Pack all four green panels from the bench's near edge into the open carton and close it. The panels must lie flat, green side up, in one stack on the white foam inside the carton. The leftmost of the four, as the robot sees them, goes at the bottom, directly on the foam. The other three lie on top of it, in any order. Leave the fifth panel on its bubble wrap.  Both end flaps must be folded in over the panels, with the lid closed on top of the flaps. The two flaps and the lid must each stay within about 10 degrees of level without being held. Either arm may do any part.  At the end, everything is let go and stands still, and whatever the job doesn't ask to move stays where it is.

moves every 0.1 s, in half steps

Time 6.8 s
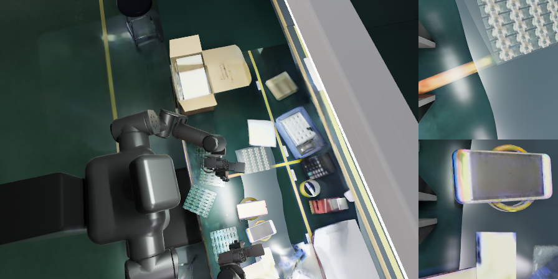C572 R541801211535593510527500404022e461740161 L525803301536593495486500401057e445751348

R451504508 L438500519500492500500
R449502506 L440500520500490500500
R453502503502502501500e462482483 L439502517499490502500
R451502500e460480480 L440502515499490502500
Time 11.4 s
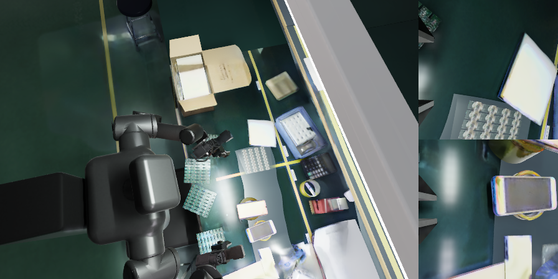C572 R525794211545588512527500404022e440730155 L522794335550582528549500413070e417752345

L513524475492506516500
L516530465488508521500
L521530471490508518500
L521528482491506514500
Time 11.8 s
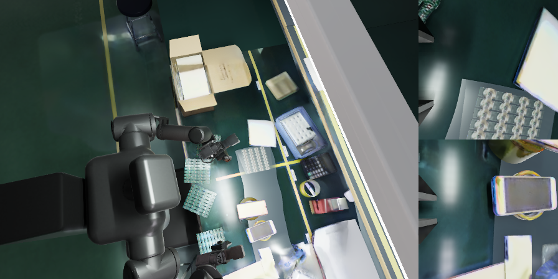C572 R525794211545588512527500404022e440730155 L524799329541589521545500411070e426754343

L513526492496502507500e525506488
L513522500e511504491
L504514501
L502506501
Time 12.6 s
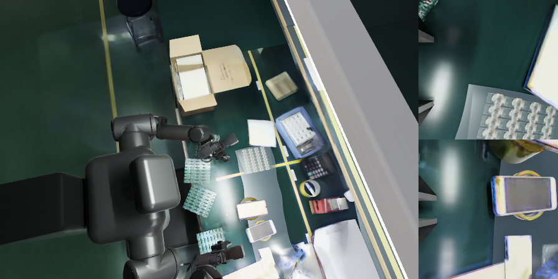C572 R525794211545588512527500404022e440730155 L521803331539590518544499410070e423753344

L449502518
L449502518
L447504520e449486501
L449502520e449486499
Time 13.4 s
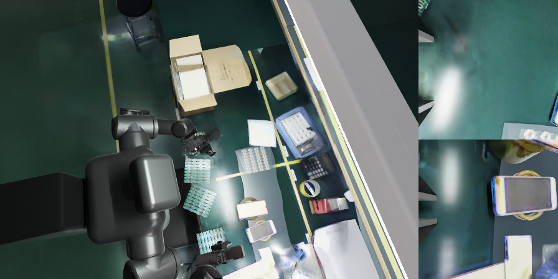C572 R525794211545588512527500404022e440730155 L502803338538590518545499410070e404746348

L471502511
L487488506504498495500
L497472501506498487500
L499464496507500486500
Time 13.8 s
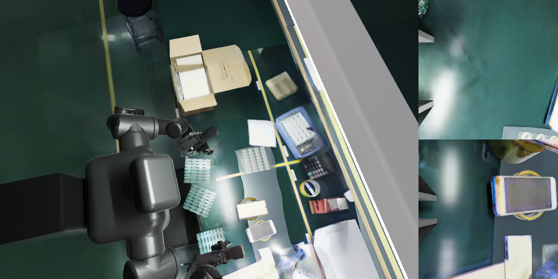C572 R525794211545588512527500404022e440730155 L500801339542588521546500411070e399743348

L497464497507500486500
L499478497505500491500
L497494497
hold
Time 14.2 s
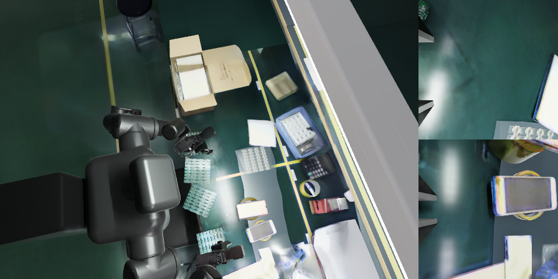C572 R525794211545588512527500404022e440729154 L499796339547585524546500411070e395741348

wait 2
R492498497500494494500 L494498492503510497500
R487496495498486489500 L489496488508518494500
R474498491493478485500 L479494480513526492495
R470496490491474482500 L475492474516532491495
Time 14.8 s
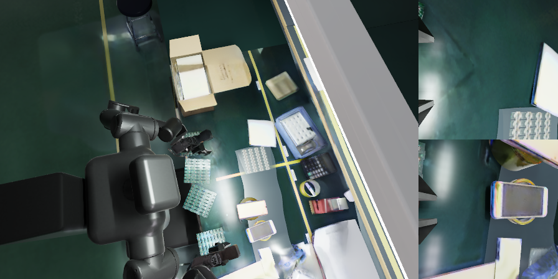C572 R524793210552584515535495406022e437724151 L499795338554581524536504407069e392737351

R461498491491472484500 L469494468516534491493
R459498490491472482500 L470496471516534491495
R462498489491472482500 L468498470516534491493
R458500488491474484500 L470496471516534491495
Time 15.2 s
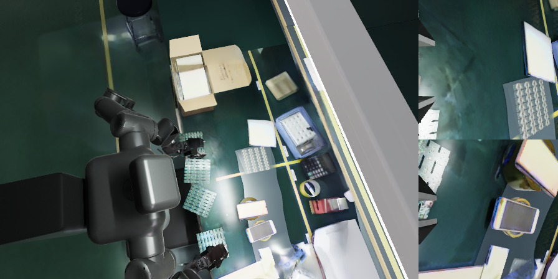C572 R519791208561577521551483416022e433709144 L494793333566572520513515402061e388726361

R462498487491474482504 L469496468516534491494
R460502486491472484500 L470496471518534491500
R461502484491472484505 L468498470517534493494
R463502483491474482500e491458495 L469498472516534491495
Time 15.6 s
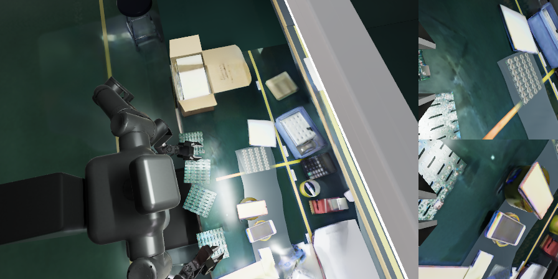C572 R513789207567568530563470428026e432697141 L489791327575565511491527404055e389717370

R463502483489474482500e491464497 L469498474516534491493
R463502483489474482500 L467500474518534491495
R465502486489474482500 L469498474518534491494
R467502484490474480500 L469498474518534491500
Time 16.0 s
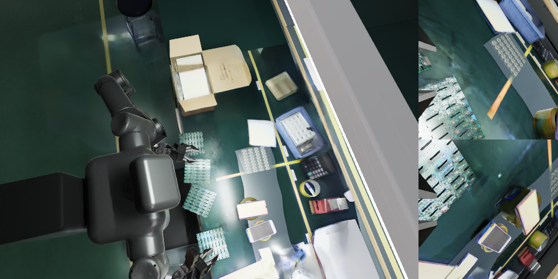C572 R507788205570560539569455443027e431691140 L484789322582557500472540413048e393710377

R469502487490474480500 L471498475518534491494e516478520
R469504485490476480500 L471500475518532489500e514482515
R470506488491476478500 L470502477519530488494
R468508489490476475500 L472502478519530488500
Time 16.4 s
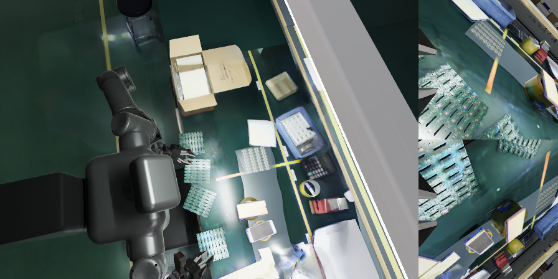C572 R501787203572549549568438461027e433689139 L478788316586549486456556430041e397706381

R469510491490478475500e497510503 L474504478520530486495
R471510492491480476500e494514504 L474506478520528484500
R475510492492482474505 L473510480521526482500
R475512493490482473505 L473510480522524480500
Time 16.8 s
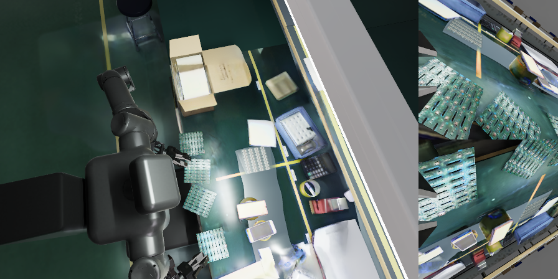C572 R496788202573539556561425474028e433692139 L474788312588542476452570447037e398706381

R474514495491482471500 L475514481522522478500
R473516497491484471500 L477516481523520476500
R475520498491486470500 L476520483522518474500
R477520498491488470500 L477522486520516473500
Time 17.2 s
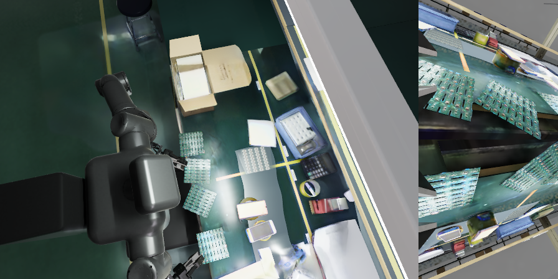C572 R490791202573525564543411487032e431698141 L469790307590528467462587469037e394711377

R479524499491490470500 L477524486520514473500
R478522501492490468500 L479524487521514471500
R478524501492490468500 L479526487521512469500
R479524499494488468500 L481528489521512469500
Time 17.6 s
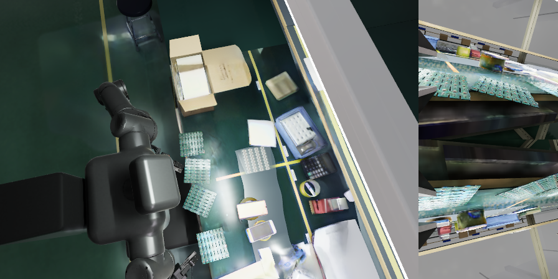C572 R486794202572511569521402494032e428707145 L464794304591513461480597485037e391718370

R481524500493490470500 L481528487520512473500
R485524499492492474500 L484526490519510477500
R487518502496494482500 L490518492513506481500
R494516500498496489500 L497518497508504488500
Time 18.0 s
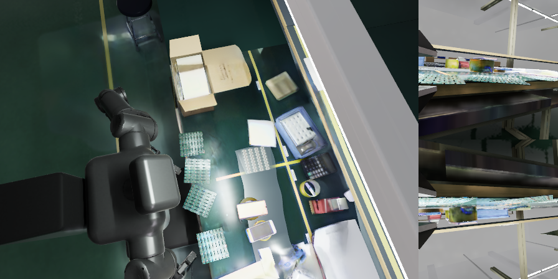C572 R483798203569502572505400498032e427714149 L461798301590503456495600496037e390723365

R498516499498498495500 L500518500504502493500
R500516500497498497500 L502516501504502495500
R500514500499498496500 L501514498
R500514500 L501514498503502497500
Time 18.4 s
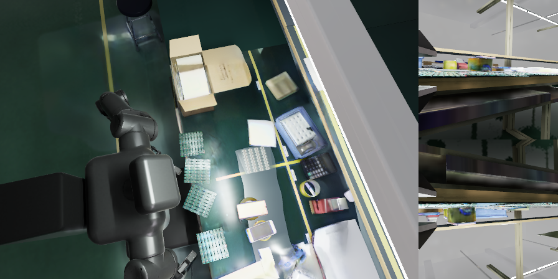C572 R483800203568500573501400499032e427717151 L461801301589501454498600499037e390726363

R498514499499498497500 L501514498504502495500
R497510501 L502510501
R498506499 L502506501
hold
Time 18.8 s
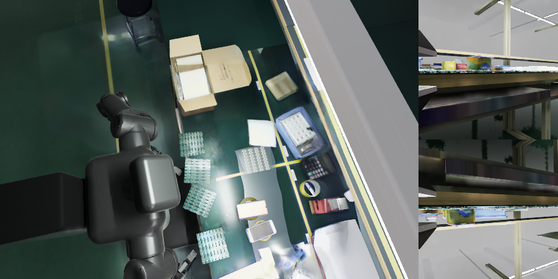C572 R483802203568500574500400499032e427719152 L461802301589501454499600500037e390728362

hold
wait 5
R514500509501510498500 L516500495
R528500518501518498500 L532500488
R540496526500526500500 L544496483
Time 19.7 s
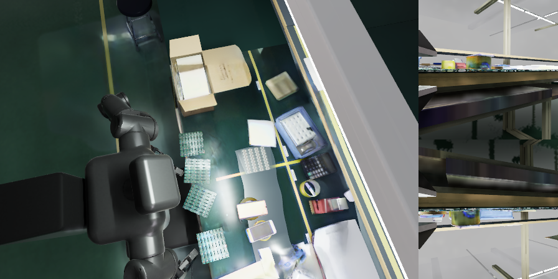C572 R486803205574500568500400500032e425720154 L465803300589501454499600500037e391729361

R546496526500530500500 L546496484
R540494526503528499500 L545496486
R535496522503524499500 L543496485
R523496514501514498500 L527496490
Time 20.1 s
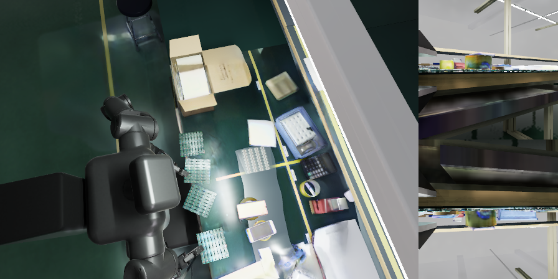C572 R493802210584500554500400500032e419723160 L473802297589501454499600500037e393732360

R511496506501506498469 L510498495499500497464
R504498501500500500469 L501500498500500500464
R502498501500500500479 L500500500500500500476
hold
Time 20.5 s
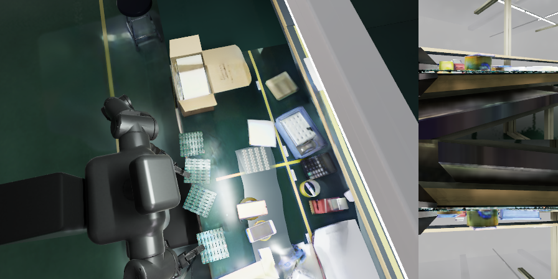C572 R494802210585500553500400500004e418723161 L474802296589500454500600500004e393732360

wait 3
R500484500 L500486500
R500470500 L500470500
R501462498 L502462501
R499462497 L500460500
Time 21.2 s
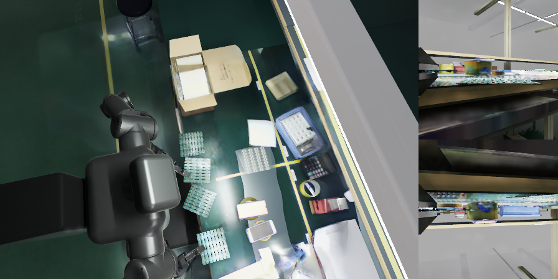C572 R494797210585500553500400500004e417720159 L474798296589500454500600500004e393730362

R498478499 L500476500
R498494499 L500492500
hold
hold
R496500518499490502497 L499498515501498503497
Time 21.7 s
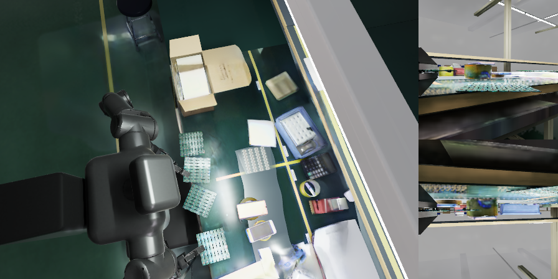C572 R494795210584500553500400500004e417717157 L474795297589500454500600500004e392727364

R492498535497480503497 L497498527
R489494556496468505497 L494498542500496506497
R488494566496462505497 L491496552499494508497
R487492569496460505497 L488494559499492508497
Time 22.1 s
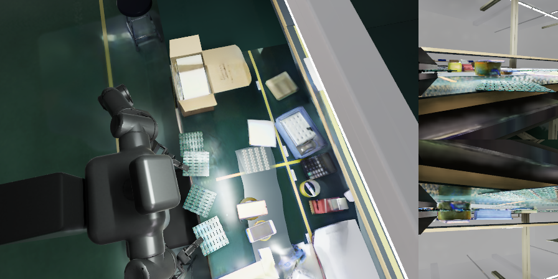C572 R491794221570505571504400504004e423716153 L472794306590504457495600500004e393722369

R484494571496460505497 L488494566499492508497
R484492571497460503497 L488494566499494508497
R486492571497460503497 L488494566499494508497
R486492571496460505497 L487494563499492508497
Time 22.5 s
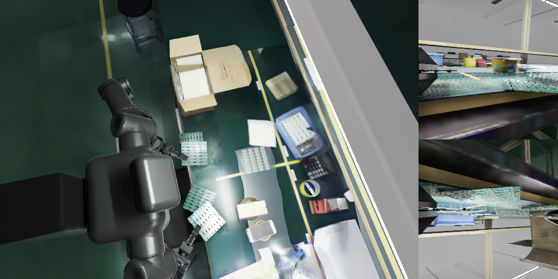C572 R488794234551510586506400508004e431717148 L470793318592509462490599499004e395715375

R487492569496460505497 L487494563501492509497
R487492569497460503497 L488496559501494509497
R489492570497460503497 L489498556500496506497
R490494566497464503497 L493506540501496504497
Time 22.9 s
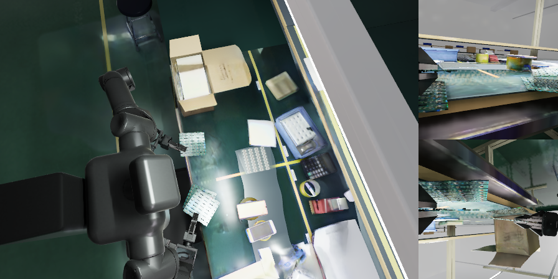C572 R484793248524515596508401514004e442721147 L468792330593514466484599498004e399708381

R494498561497466503497 L493516525
R495512539499478502497 L496518511
R504524518500492500497 L500520506
R499516508500498500519 L504504501499500502519
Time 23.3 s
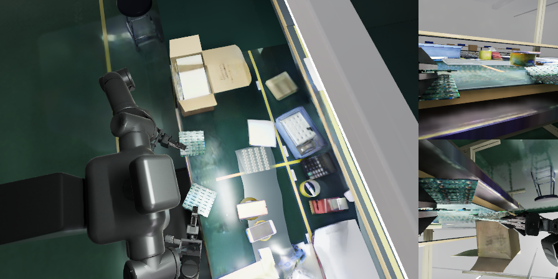C572 R483795256508517598507402516004e448727150 L467796333593515467483599498004e398709381

R502492507500498500519 L504490501499500502519
R499490502492498499528 L501488498504500506528
R499496497486500497517 L495498496508500513516
R493500496478500497512 L487500494512502521511
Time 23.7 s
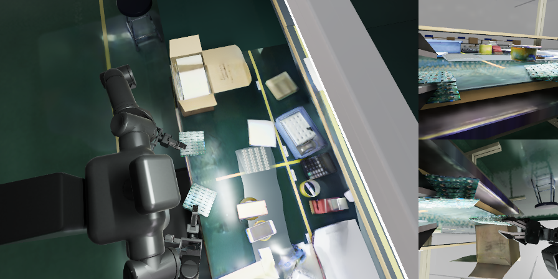C572 R483795256508524597506403524033e449725148 L467795333592524468476597503033e401705383

R492502493472498497500e508466475 L486500493517502525505
R490498486475498498500e511464474 L478498490516502522500
R484498480479498499500 L470498490511502518500
R481500475489498501500 L463502489504502512500
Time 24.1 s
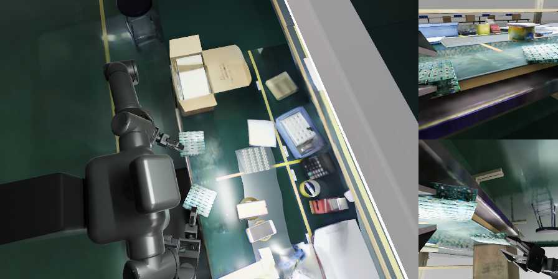C572 R482795253508540591504408540036e450718144 L463795332587539470463592513036e406699387

R486500474 L465502492
R490504480 L476502496
R490492475 L471492498
R486480466 L465478496
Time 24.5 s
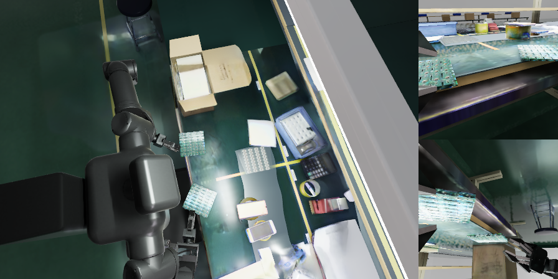C572 R480794249508540591504408540036e451714142 L459794332587540470462592513036e405698387

R489484477 L472486495
R492498493 L489496496
hold
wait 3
R503498484500510500500 L500502487499502497500
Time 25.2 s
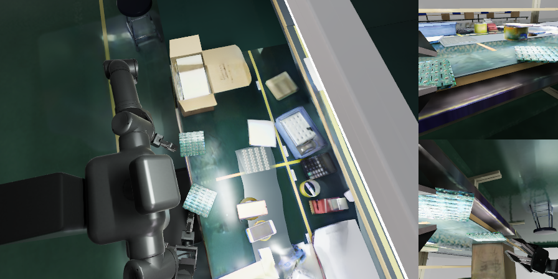C572 R479792246509540591504408540036e451709140 L455792330586540469462592513036e406698388

R506496470502518501500 L505506474496506492500
R503492454503526503505 L509510461494508487500
R507492443504532506505 L514512452493512483500
R503492437504534506506 L515514444491514482500
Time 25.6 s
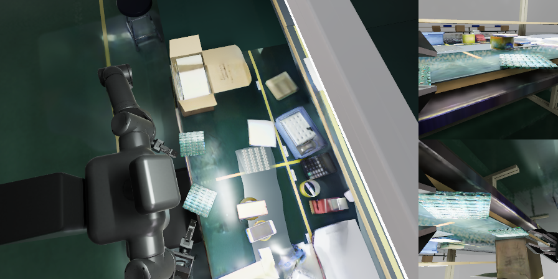C572 R482790237526537589513407535041e448702138 L457793321587530461472595511036e399704382

R505492436502536505500 L517516445492514480500
R505494436502536505506 L518516443490512480500
R504492438504536506500 L518516441490512480500
R506492439504536506506 L520516437492514480500
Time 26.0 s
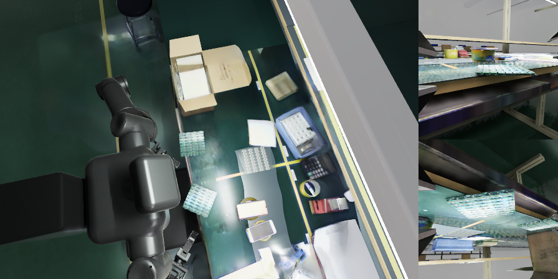C572 R484788225547535581524407527047e441696137 L460796308586514450487599506036e393714374

R507494437502536505500 L520516435491514482500
R504498459501522503500 L514510460495508490500
R503498461501520503500 L514510458497506490500
R511492449503528503500 L514512441495508490500
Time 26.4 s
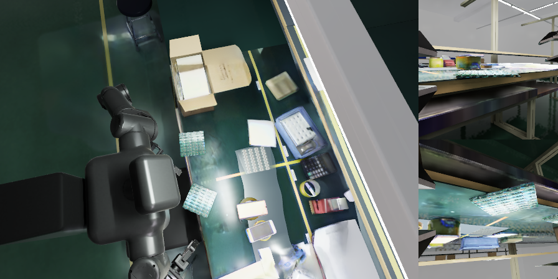C572 R486786215561534571530407519049e435692138 L462798298583505444496600502036e392723368

R505496460501522503500 L514508454494506492500
R504496459501522503506 L515510457498504495500
R508494452504526501506 L514512446499502496500
R505496461503522503505 L513506451
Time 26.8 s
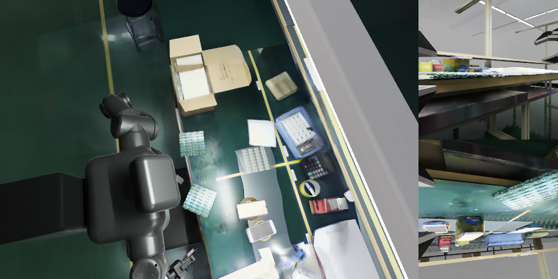C572 R487785207572534561534407511054e429689140 L465800288582501442500600500036e392730361

R505496466501518503505 L511506463
R507494468502518501500 L510508465
R505494472502516501500 L508506465
R504496476502514501500e495492502 L507506473
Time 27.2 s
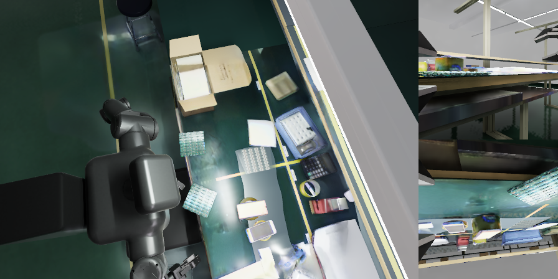C572 R488785202578534553536407506058e426687141 L466801281582500442500600500036e392733357

R504496482502510501500 L507504481
R500496487501508503500 L505504485
R502496488502508501500 L505504487
R502496488500508500500 L505504487
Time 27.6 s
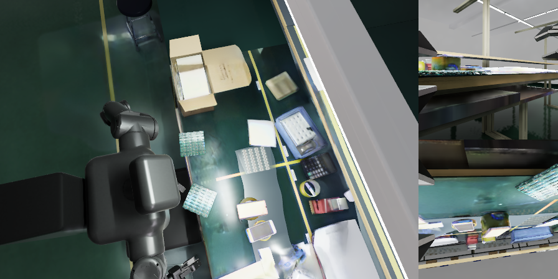C572 R488784198581534548537407503058e425686142 L467801278582500442500600500036e392735355

R503498486500506500500 L505504487
R503498486502508501500 L502504488
R503498486502508501500 L502502488
R501500492 L503502492
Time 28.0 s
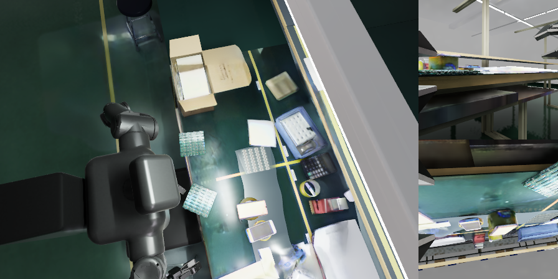C572 R489783196583534544538407500058e424686142 L468801275582500442500600500036e392736353

L503502497
hold
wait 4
L513500492
L527500484
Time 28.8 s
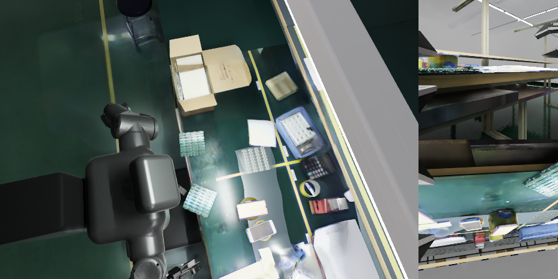C572 R489783196583534544538407500058e424686142 L470802274582501442499600501036e393737352

L535498478
L538498477
L537498479
L534498480
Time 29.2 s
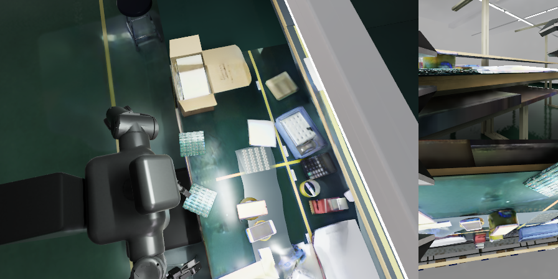C572 R489783196583534544538407500058e424686142 L477802270582501442499600501036e395740350

L519498488
L508498496498502499464
L500500500498502499464
L499500502500500500476
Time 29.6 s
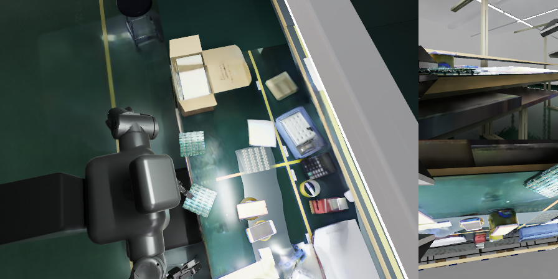C572 R489783196583534544538407500058e424686142 L479802269581500442500600500008e396741349

L500500500500500500493
L500498500500500500493
L500498500500500500493
L500484500
L500470500
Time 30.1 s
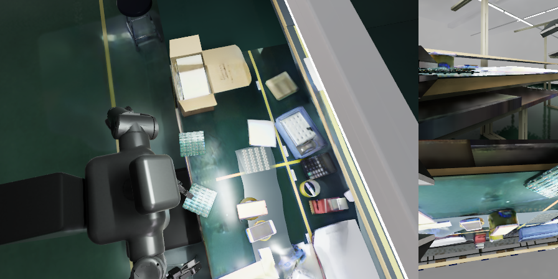C572 R489783196583534544538407500058e424686142 L478800269581501442499600500008e396740350

L500462500
L500462500
L500476500
L501490503
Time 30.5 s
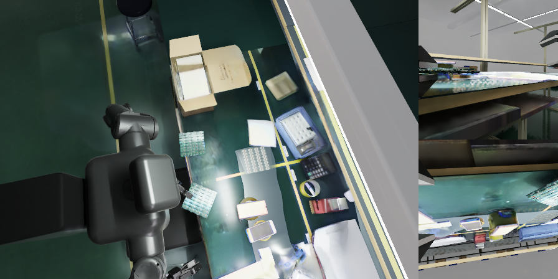C572 R489783196583534544538407500058e424686142 L478794268581500442500600500008e394738352

hold
hold
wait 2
L497500527499494502493
L492498554501488503493
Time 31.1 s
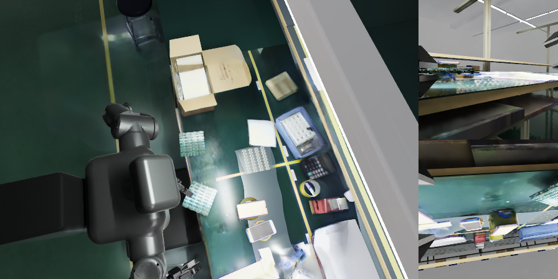C572 R489783196583534544538407500058e424686142 L478794271582500443499600500008e394737353

L487498569501486504493
L486496571501486504493
L486496571501488504493
L487496569501486504493
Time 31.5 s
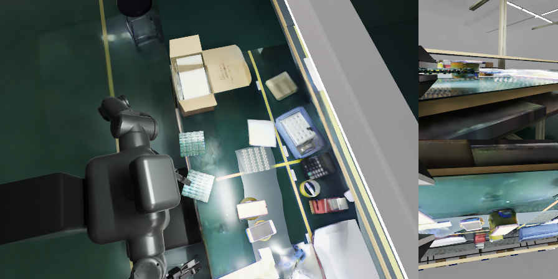C572 R489783196583534544538407500058e424686142 L476793287588504453496600500008e391730360

L488498572502486505493
L486498571501486504493
L487496574501486504493
L486496571502486505493
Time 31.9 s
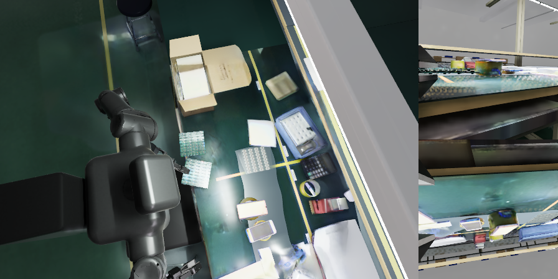C572 R489783196583534544538407500058e424686142 L474793300592507461493600499008e389724364

L486496571503486503493
L486496571501486504493
L488496572501486504493
L488496572501488504493
